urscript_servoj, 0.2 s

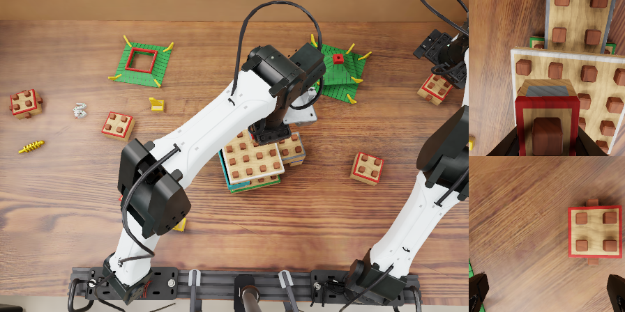R joints -22 134 126 -56 -1 18, 514 -466 126, 40 -15 -90, -63 -76 -16, 81. L joints -46 122 121 -85 -7 28, 311 -36 171, 12 4 -99, -95 -30 -13, 31. Camera -7 14 837, 36 2 -93, 2 -100 -1
servoj([-0.3899, 2.3365, 2.1989, -0.9855, -0.0147, 0.3221]) # right
rq_move(36) # right
servoj([-0.8016, 2.1320, 2.1132, -1.4913, -0.1144, 0.4889]) # left
rq_move(172) # left

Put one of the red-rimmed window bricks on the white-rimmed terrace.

servoj([-0.4168, 2.3725, 2.2265, -1.0357, 0.0620, 0.2458]) # right
rq_move(32) # right
servoj([-0.8184, 2.1252, 2.0483, -1.4777, -0.1693, 0.5154]) # left
rq_move(255) # left
